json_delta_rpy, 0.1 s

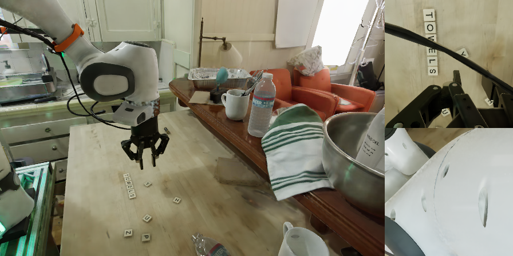R 395 -67 93, -1 0 -100, 100 -4 -1, 34. Camera 281 -592 493, 40 79 -46, 90 -43 3

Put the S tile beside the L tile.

{"done": true}
